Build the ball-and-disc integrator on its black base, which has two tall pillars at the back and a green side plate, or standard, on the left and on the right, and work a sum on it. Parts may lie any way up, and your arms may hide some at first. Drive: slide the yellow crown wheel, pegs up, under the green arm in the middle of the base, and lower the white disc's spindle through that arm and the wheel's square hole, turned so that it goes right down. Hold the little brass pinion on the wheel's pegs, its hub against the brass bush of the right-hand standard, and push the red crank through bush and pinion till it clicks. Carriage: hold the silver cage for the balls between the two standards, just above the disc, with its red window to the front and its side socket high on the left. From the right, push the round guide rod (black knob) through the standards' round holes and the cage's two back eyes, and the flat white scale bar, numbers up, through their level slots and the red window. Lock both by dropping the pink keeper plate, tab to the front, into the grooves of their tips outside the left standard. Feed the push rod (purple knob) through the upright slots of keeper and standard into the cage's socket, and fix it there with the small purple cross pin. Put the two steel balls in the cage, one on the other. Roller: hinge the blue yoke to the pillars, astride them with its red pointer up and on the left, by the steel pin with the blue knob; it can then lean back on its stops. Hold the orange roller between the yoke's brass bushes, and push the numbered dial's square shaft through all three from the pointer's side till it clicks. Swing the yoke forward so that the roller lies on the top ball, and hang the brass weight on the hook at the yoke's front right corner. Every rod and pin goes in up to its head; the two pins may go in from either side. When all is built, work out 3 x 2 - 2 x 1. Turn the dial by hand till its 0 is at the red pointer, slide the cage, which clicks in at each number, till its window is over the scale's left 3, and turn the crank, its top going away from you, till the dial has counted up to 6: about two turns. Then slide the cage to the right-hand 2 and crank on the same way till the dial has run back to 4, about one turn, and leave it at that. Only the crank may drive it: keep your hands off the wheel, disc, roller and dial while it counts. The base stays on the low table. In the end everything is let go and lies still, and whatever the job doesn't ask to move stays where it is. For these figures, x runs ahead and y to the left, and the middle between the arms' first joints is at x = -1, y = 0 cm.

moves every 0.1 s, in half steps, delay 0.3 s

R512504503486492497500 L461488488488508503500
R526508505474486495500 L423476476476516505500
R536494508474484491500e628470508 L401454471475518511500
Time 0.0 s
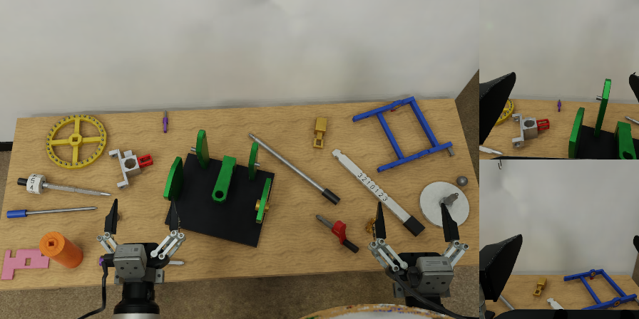C566 R571672314501495600600497499098e576656151 L462687321500499600600495500098e437669159

R534496508472484491500e639466519 L407454471473518511500
R528498507470482491500 L407458471473518511500
R530496507472482491500 L405458473475518511500
R536494508474482491500 L401464471473518511500
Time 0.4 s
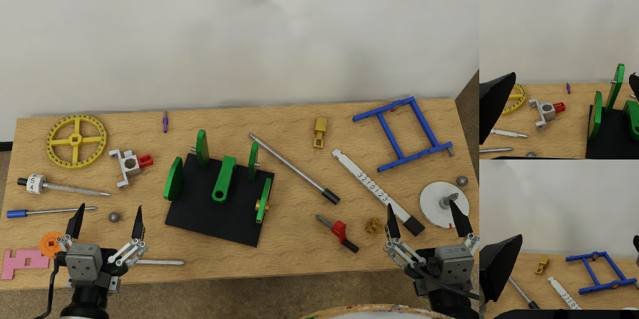C566 R576676315490517598599495511098e591653152 L445684316512520597599496489098e422654155

R538496510474484491500 L399464471471518511500
R537496512472484491500 L397468475473516511500
R537496512472484491500e603468561 L401468477475514511500
R541498512474486491500e605450563 L417476480480510507500
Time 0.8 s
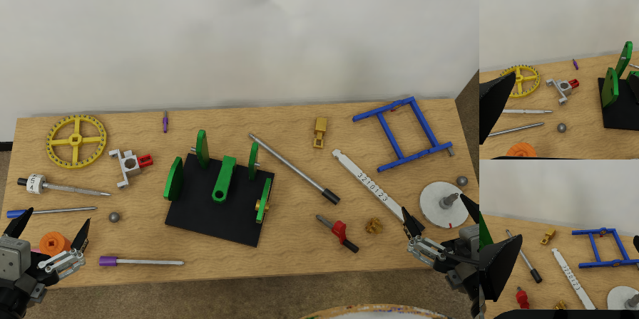C566 R581677316479537591597496524098e608649158 L429677310523538590597497476098e411637153

R542506508475486489500 L431480487486508505500
R536506508480488493500 L454490490490504504500
R530502509484492495500e562436545 L468492494494502504500e482462509
R522502507488496495500e552430533 L488496497e486462505
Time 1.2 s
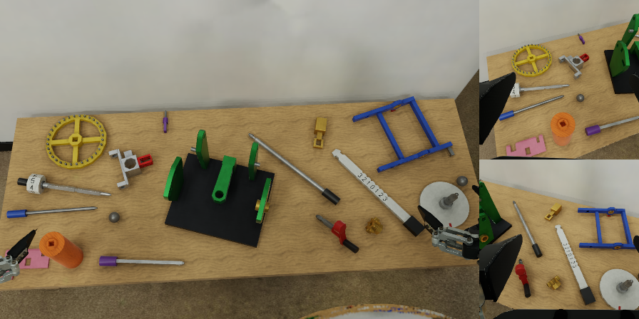C566 R587678317470558576592497538098e628642171 L412672305531554578594497465098e404627155

R518504503492496496500 L494502500
R510504500
R508502500e506484502
Re504486500
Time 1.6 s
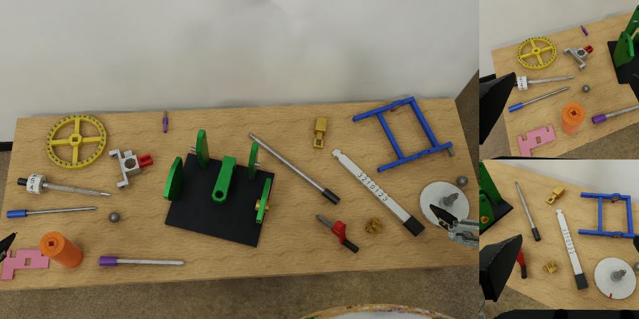C566 R590678318468565569590499543098e638633178 L408671304530557576594497465098e402622157

R504502500
hold
hold
hold
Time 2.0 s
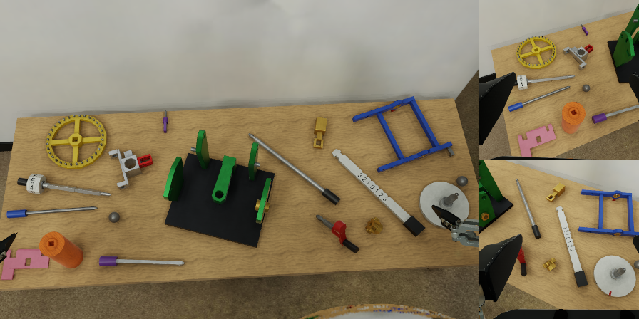C566 R591678318467565569590499543098e639631179 L408671304530557576594497465098e399621160

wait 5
L504536534487512511500
L509574569475524523500
L512588585469530526460
L506592580469528526460
L504590582469526526460
L504592580469526526466
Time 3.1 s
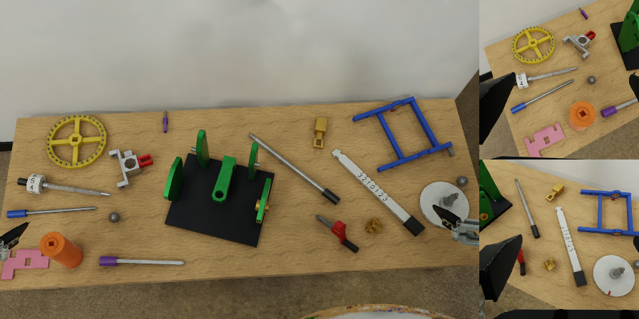C566 R591678318468565569590499543098e639631179 L410683315532571563588503452087e388616178

L504592580469528528477
L500594580469528528489
L500590582469528528500
L496590582469526528500
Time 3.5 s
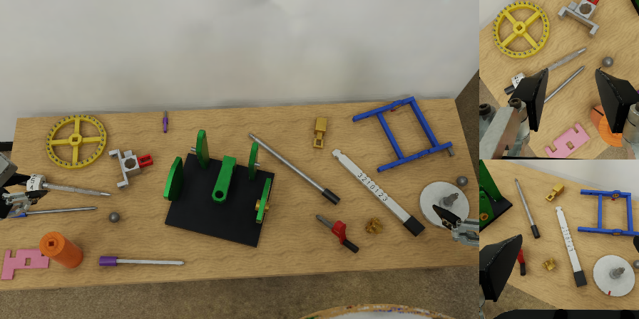C566 R591678318468565569590499543098e639631179 L412699330528586542577507436041e377610211

L496586582471524527500
L492584580473524527500
L491570568479518523500e601508645
L489556556483514519500e596514615
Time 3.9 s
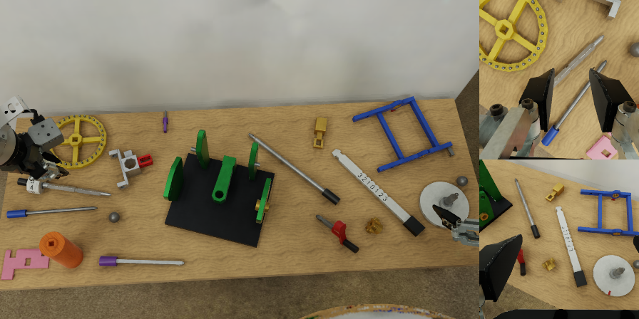C566 R591678318468565569590499543098e639631179 L414717346516597517560504420034e384606252

L480534535487510515500
L485522523493504512500
L488510509498500506500
L494504502
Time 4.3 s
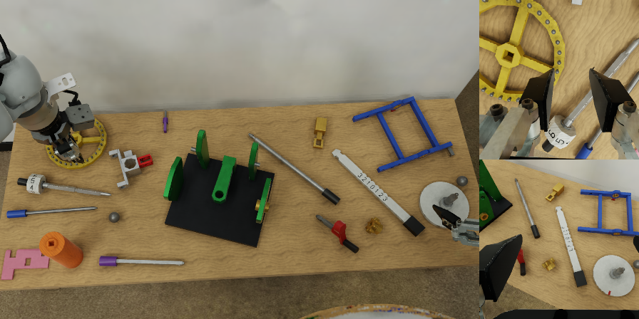C566 R591678318468565569590499543098e639631179 L415731359503600499546498411034e402608280

L496500498
hold
hold
hold
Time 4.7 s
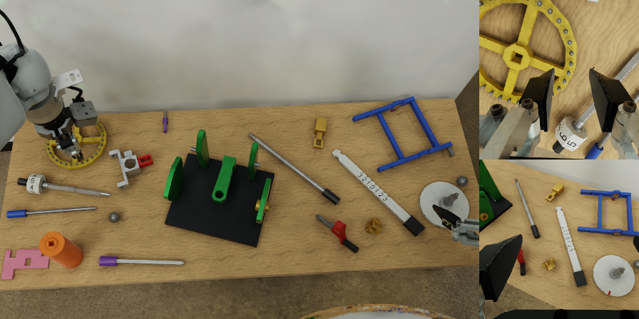C566 R591678318468565569590499543098e639631179 L414732361501600498546498411034e407610284

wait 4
L498520500
L500538500
L502542498
L504532502
L502524506
L502520504
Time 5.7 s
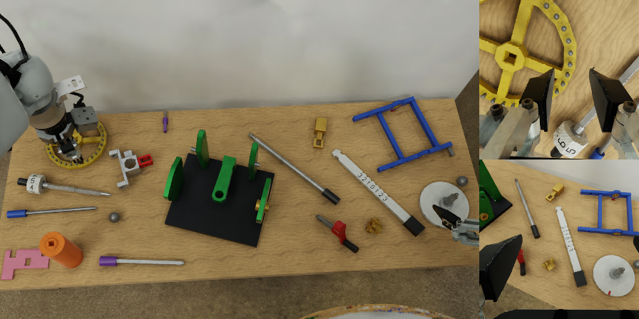C566 R591678318468565569590499543098e639631179 L413738360500600498546498411034e407613285

L504512504
L504510504
L504512506
L504514504
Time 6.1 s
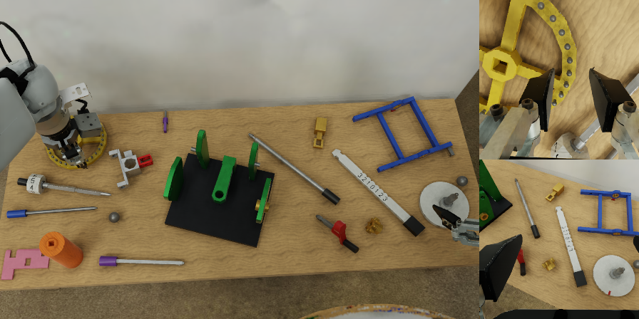C566 R591678318468565569590499543098e639631179 L413742360500600498546498411034e409616285

L504514504
L504512504
L502506504502500498466
L502502504502500498466e506494504
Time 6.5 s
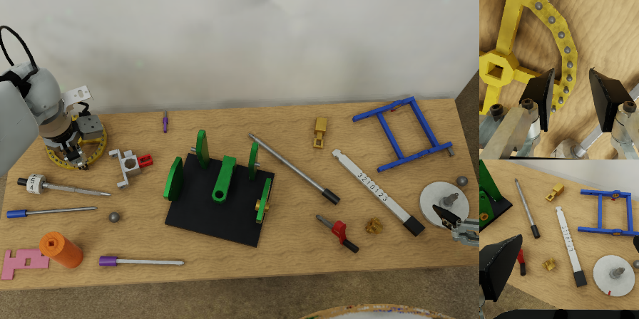C566 R591678318468565569590499543098e639631179 L413745360500600498546498411034e410618286

L504498504500500498478e506492506
L498498502500502502489
L500500502500500500489
L500500502500500500489
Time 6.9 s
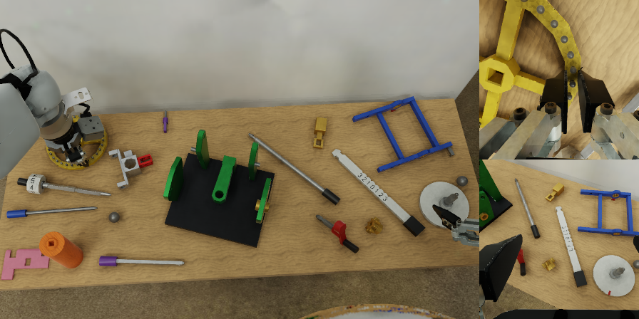C566 R591678318468565569590499543098e639631179 L414746360501600498547498412013e410618286

hold
hold
hold
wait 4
L500472498
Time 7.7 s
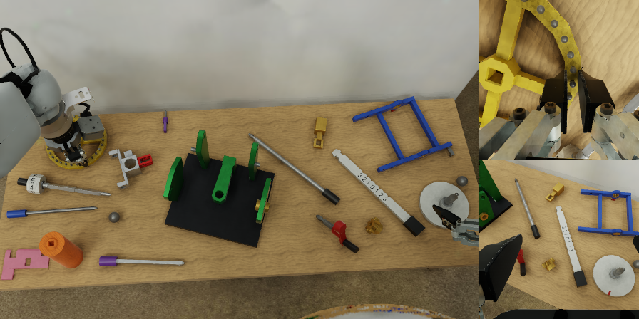C566 R591678318468565569590499543098e639631179 L414746360501600498546498411013e410617286

L500442496
L512434465500506500490
L525446429500510500490
L545466390498516498490
L558476377498520498490
L564480377498522498490e459444444
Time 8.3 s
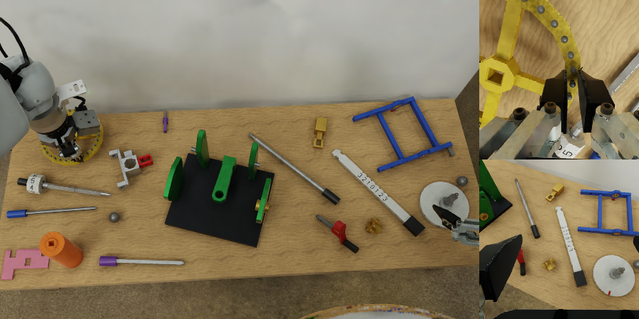C566 R591678318468565569590499543098e639631179 L415735354500600499544499410013e404608281

L568480379498524498490e472446453
L568480381498526498490
L570484381498526498490
L578486384498528498490
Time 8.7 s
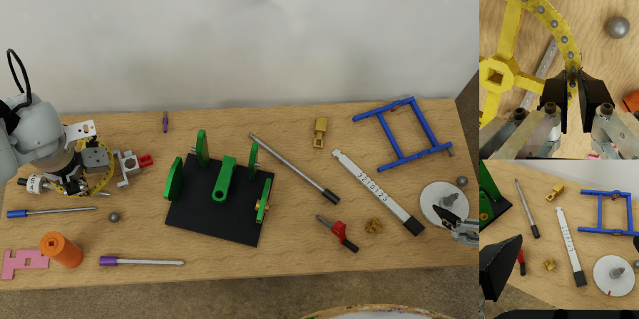C566 R591678318468565569590499543098e639631179 L425730331500600499530499405013e394598269

L584486388498532498490e501462488
L587490394498534498490e517460511
L589494396498538500490
L601502409498542500490
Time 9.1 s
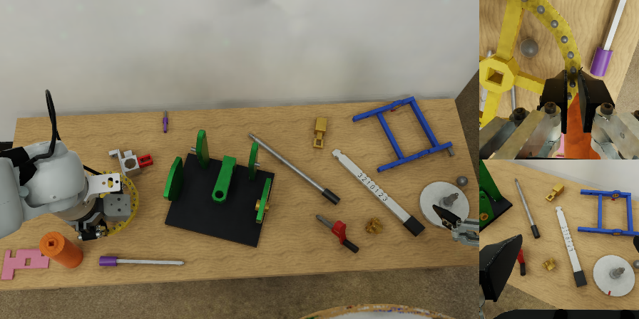C566 R591678318468565569590499543098e639631179 L439728309500600498512498401013e391592264

L610510421498546498490
L618522454498550498490e599490607
L621530480498552498490e630492621
L599540525502548500490
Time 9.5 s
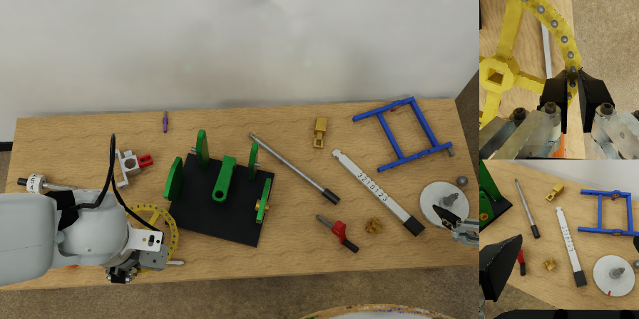C566 R591678318468565569590499543098e639631179 L455728294499600498487498401013e397588270

L581548558502538500490
L549544556502522502490e586518552
L524538539502508500490e558514533
L503528516
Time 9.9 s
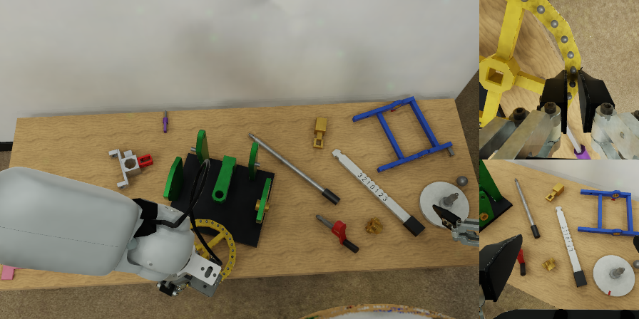C566 R591678318468565569590499543098e639631179 L479736294499600497451497413013e419589290

L496520506
L500508502
hold
hold
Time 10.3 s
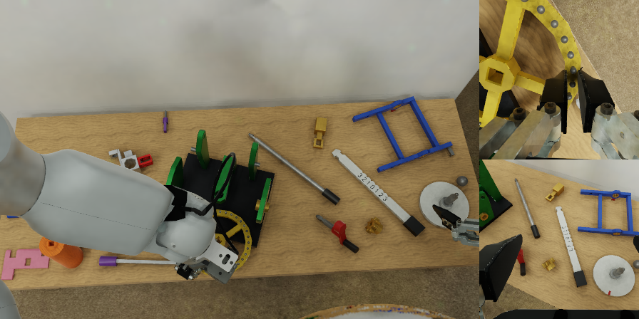C566 R591678318468565569590499543098e639631179 L482742299499600498448498415013e429592296

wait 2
L501504512
L503506522
L498504540
L496502550
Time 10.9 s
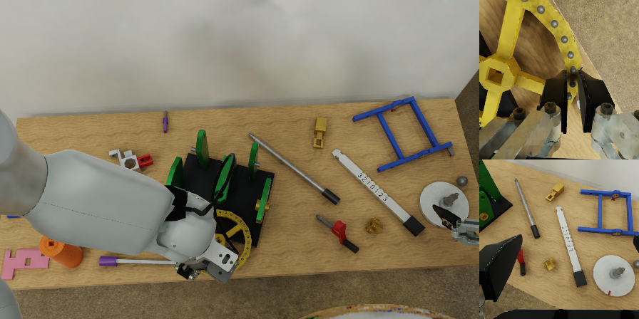C566 R591678318468565569590499543098e639631179 L482742299499600498448498415013e429593296

L493500558
L493500560
L497500556
L500500548
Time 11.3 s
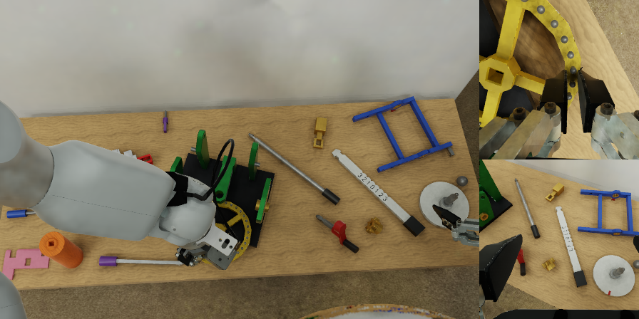C566 R591678319468565569590499543098e639631179 L482743306500600497448498415013e431593297

L502500536
L505498528
L505498524e492512500
L505500520e490516500
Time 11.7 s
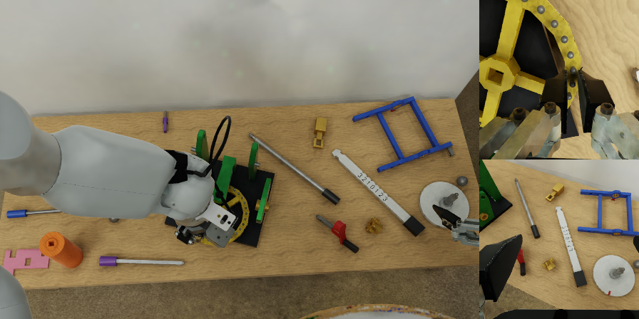C566 R591678319468565569590499543098e639631179 L481743316499600498448498415013e432593298

L503500518
L501498514
L503500514
L505504512
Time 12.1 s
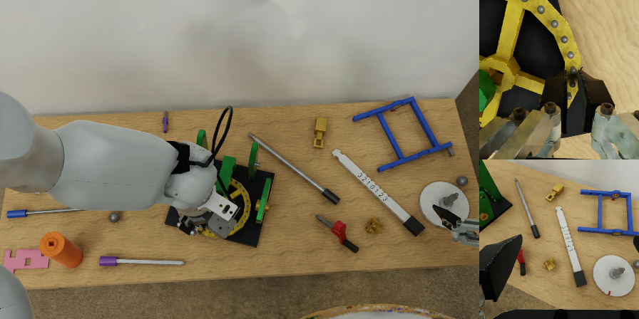C566 R591678319468565569590499543098e639631179 L482743321499600498448498415013e432595298

L505504512
L506502506e490512500
Le488512497
hold
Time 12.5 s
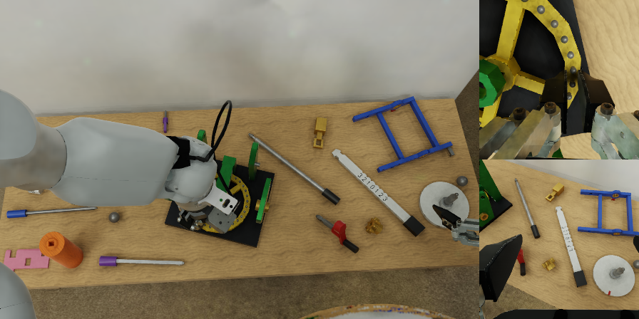C566 R591678319468565569590499543098e639631179 L482743323499600498448498415013e433596298

hold
hold
L500500500500500500521
L500500500500500500521
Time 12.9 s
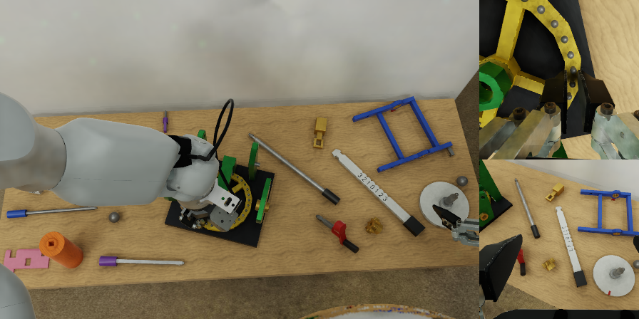C566 R591678319468565569590499543098e639631179 L483744323499600498448498415013e432597298

L500466500500500500518
L500434500500500500506
L518410505502502496500
L534406502502502494500
L564410501504504490500
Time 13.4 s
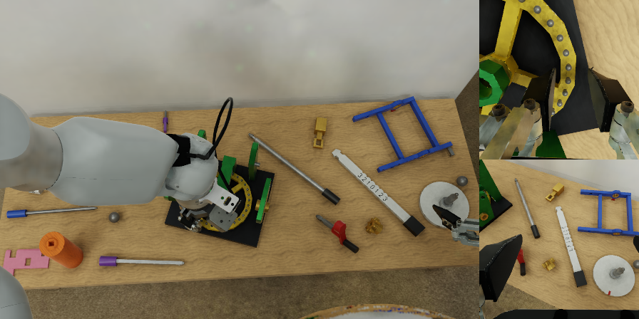C566 R591678319468565569590499543098e639631179 L482740323499600498448497415033e431595297

L586416502505504488500
L600430497503504484521e504484496
L608440499505504482521e508496502
L614456494503502480514
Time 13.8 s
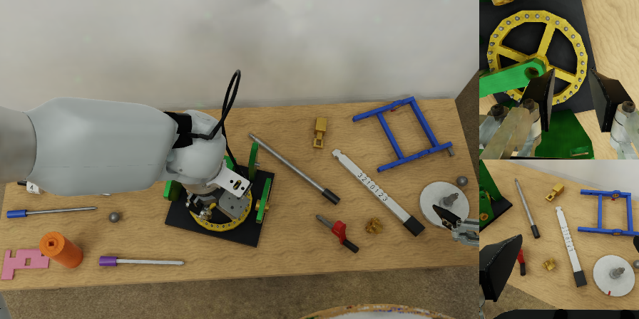C566 R591678319468565569590499543098e639631179 L494720324505600500447503415033e429584294

L619466492503502480500
L621482492501500480500
L622492494501498480500
L620510494501494480500
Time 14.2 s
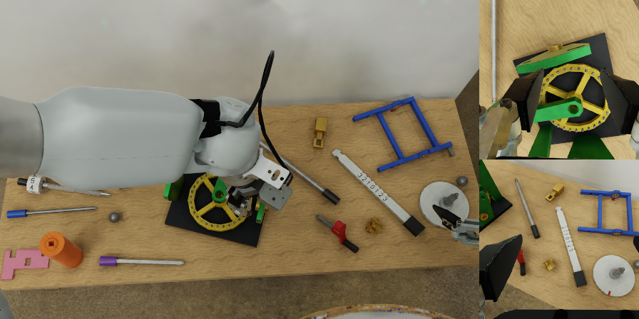C566 R591678319468565569590499543098e639631179 L514711324517598502447511416053e432584295

L619522492499494480500
L613540490497492482500
L608550493497492482500
L597564491497492484500
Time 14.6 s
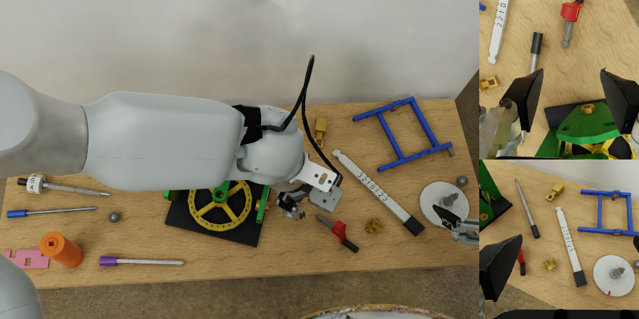C566 R591678319468565569590499543098e639631179 L542711322533594503452520414054e441594300

L584570492497492486500e544598510
L562566493496494490500e534588504
L544558496496494494500
L528540501
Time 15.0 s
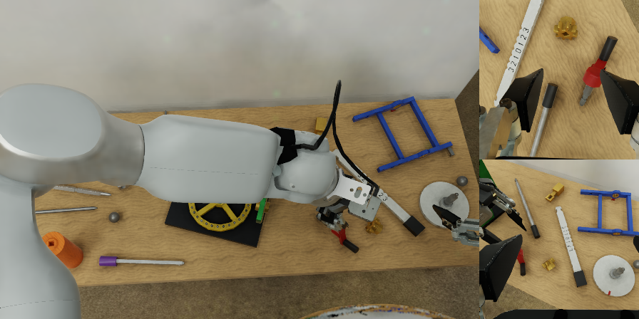C566 R591678319468565569590499543098e639631179 L560721321543590504459524412054e449607303

L520524501500498498500
L508510502e500524496
L502504500e494518498
hold
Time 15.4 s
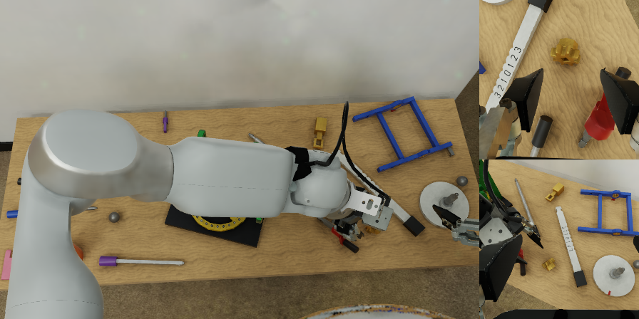C566 R591678319468565569590499543098e639631179 L568732320547588504464524410054e454620304

hold
hold
hold
L510520502
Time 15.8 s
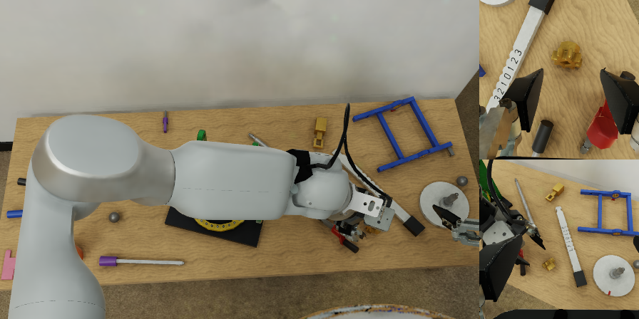C566 R591678319468565569590499543098e639631179 L569732320547588504463524410054e455623303

L518536503
L520538501
L516532501
L512526503e510532494
L512522501e506532494
L510512498
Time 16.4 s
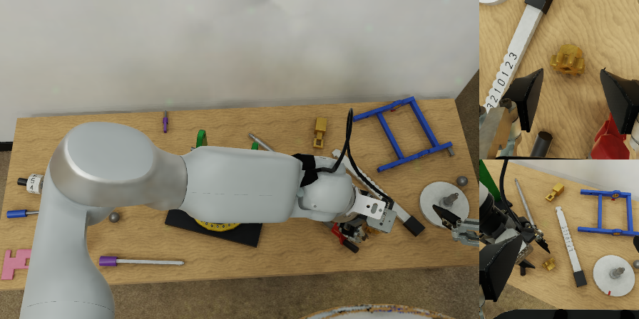C566 R591678319468565569590499543098e639631179 L572738321547588504464524410054e458627303

L508508500
L510508498
L510512498
L510512498
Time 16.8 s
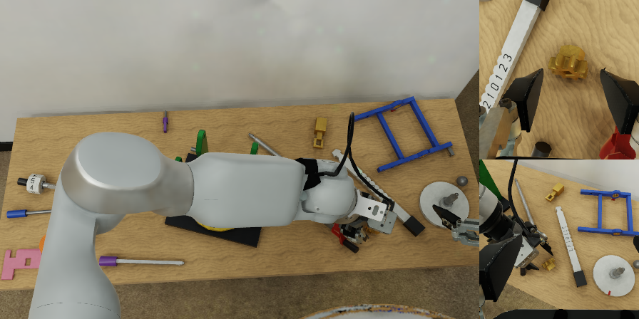C566 R591678319468565569590499543098e639631179 L573742321547588504464524410054e459631302

L510512498
L508506496498500500460
L506500496498500500460
L504498498500500498460
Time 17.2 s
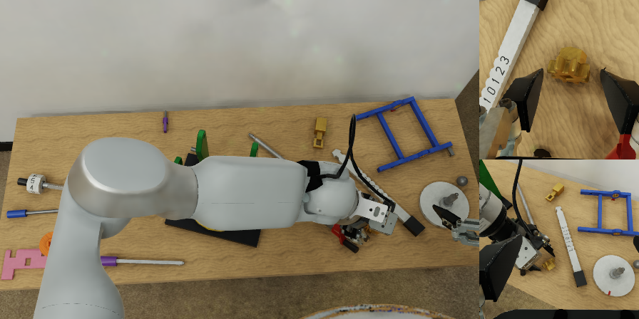C566 R591678319468565569590499543098e639631179 L574744322547588505463524410054e460634301

L504498498500500498464
L504498498500500500464
L504498498500500500464
hold
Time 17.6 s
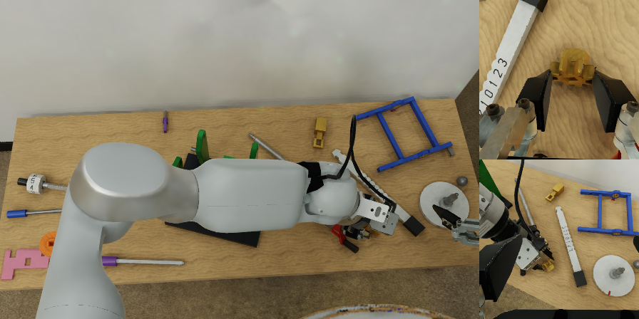C566 R591678319468565569590499543098e639631179 L575745321547588504464523410037e460636301

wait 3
L500474498
L498448500
Re512464503 L478428503
Re516452505 L456426504498500498490
R482540491498494500460 L432426503
R460574490498488506460 L420426504496500496490
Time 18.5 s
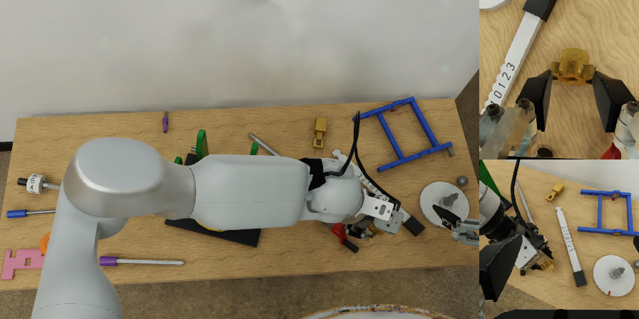C566 R591678319467564569590499543098e640629180 L574736321547588504464523410037e456631302

R445604481494486510460e536452552 L412428504494498496490
R447610481494488508471e541454566 L408430505494498496490
R445614477496486506483 L408432503494500494490e409436472
R445614477496486506492 L404434505494500494490e410436466
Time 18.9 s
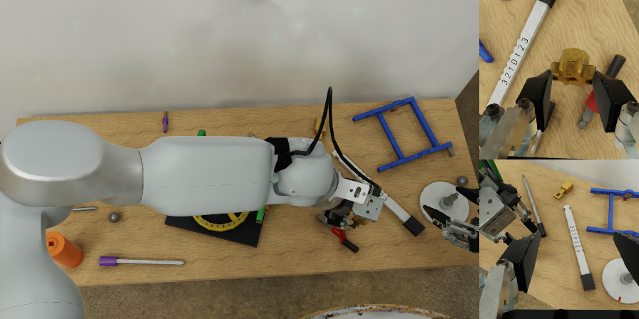C566 R584689318461564567587501550057e644623186 L558722322549587501466520408037e440621300

R451606480496488504500 L401446509494498496490
R457598482498490500500 L407452509492498496490
R463590482498490498500 L408458507492498496490
R465584480496490498500 L405460513492496494490
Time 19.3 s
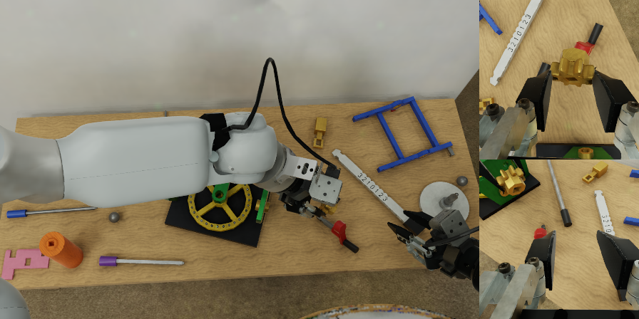C566 R572710315452563561581504559040e651615209 L539709323553585497467518407037e421610294

R475576479496490496500 L399474515488496491490
R475570475496490496500 L393486521485496489490
R485548483 L400520531483492489490
R486526493498500502500 L412548538483490489490e485526485
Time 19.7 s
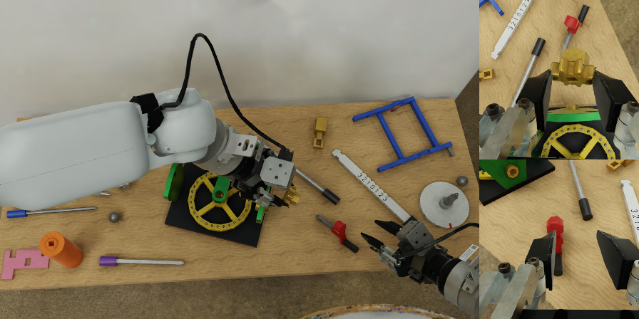C566 R565725314448563558575501566040e651604246 L521700324557582491467512406037e408606285

R492514496 L449584528482494491490e513542513
R494506500 L477604529484494493490
R496504500 L503604518488496495490
R496502500 L511594515492496498490
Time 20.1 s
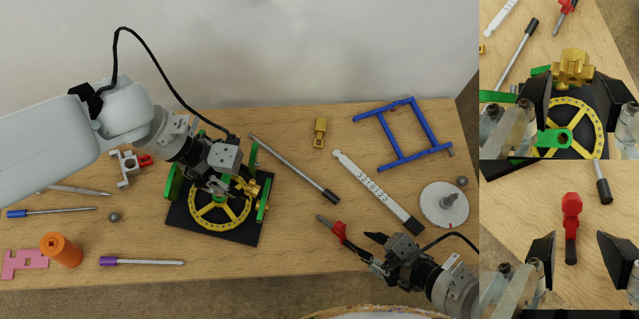C566 R563731312448565555573501568040e647605259 L505707330565575484472504404037e404611281

R496504500 L508566510
R494502500 L500546506
R496502500 L496528504
L496520502
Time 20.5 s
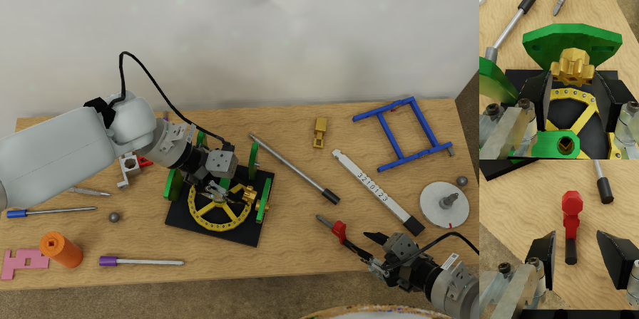C566 R563731312448564556573501568040e647605260 L507724332567572480473499404037e409620285

L498510500
L496506500
L496504500
L498504500
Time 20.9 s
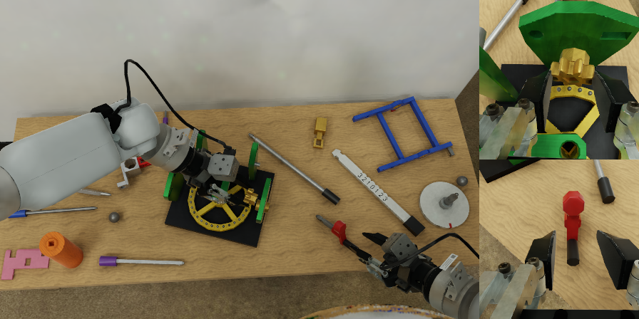C566 R562732312448564556574502567040e647606260 L508729332567571481474498404037e412624287

L498502500
hold
hold
R490514509500500498500
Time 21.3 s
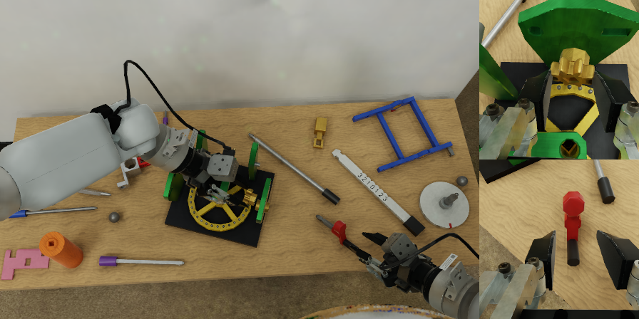C566 R562731312448564556574502567040e646606261 L507729332567572481474498403037e412624287

R481524519500500496500
R477526521500498496500
R483522517
R489518513
R493514512
R496508506
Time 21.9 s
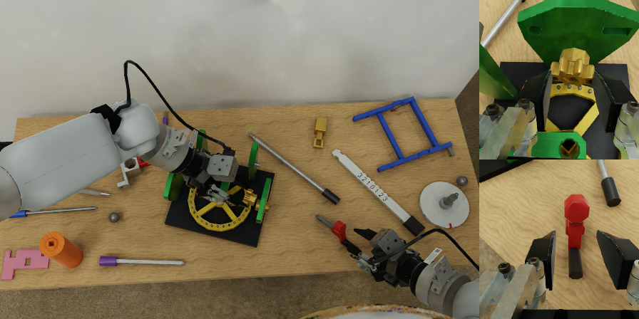C566 R559736315449565556574501567040e643609268 L507729332567572481474498404037e412624287

R496508506
R496510508
R494510510
R494510510
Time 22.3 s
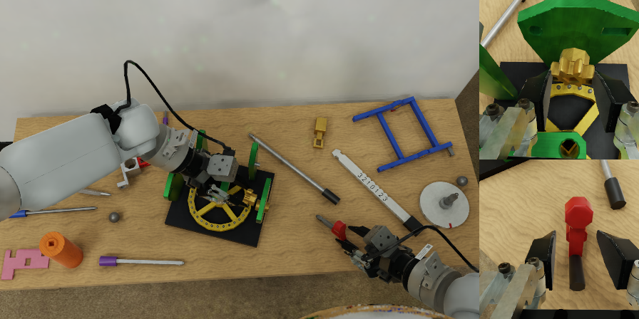C566 R557738317449565556574500567040e640611272 L507729332567572481474498404037e412624287

R496508508
R500504504500500498460
R502502502500500498460
R500500500500500498472
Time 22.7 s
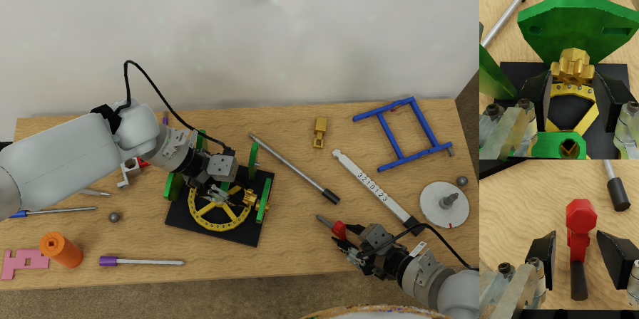C566 R555740319449565556574500567040e639613274 L507729332567572481474498404037e412624287

R500500500500500500481
R500500500500500500481
R500500500500500500481
hold
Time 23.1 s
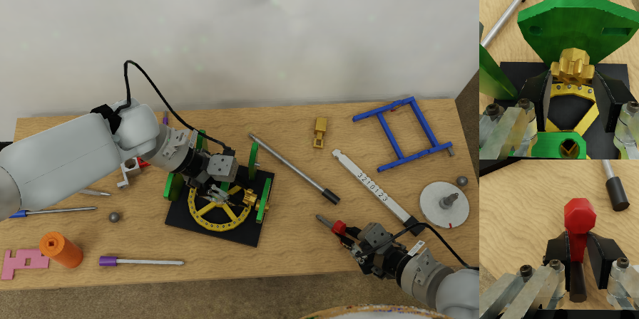C566 R556740319450566556574500567020e639613274 L507729332567572481474498404037e412624287

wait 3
R500474500
R502446500
R512424501500498504490
R524416501500496506490
R538424506500494508490
R538430510500494510490
